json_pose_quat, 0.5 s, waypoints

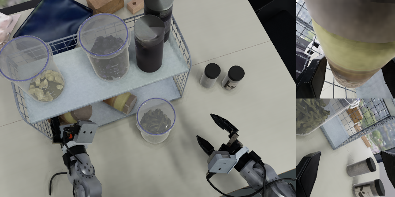R 254 -195 114, 91 35 -22, 38 -47 80, 75. L 417 147 79, 98 8 -18, -8 -68 -73, 62. Camera 128 7 846, 32 -11 -94, -32 -95 0
{"right": {"position": [0.254, -0.195, 0.114], "rotation": [0.181, 0.617, 0.480, 0.597], "gripper": 0.075}, "left": {"position": [0.417, 0.147, 0.079], "rotation": [0.283, -0.712, 0.284, -0.576], "gripper": 0.062}}

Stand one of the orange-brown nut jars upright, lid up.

{"right": {"gripper": 0.076}, "left": {"position": [0.416, 0.139, 0.075], "rotation": [0.175, -0.669, 0.049, -0.720], "gripper": 0.048}}
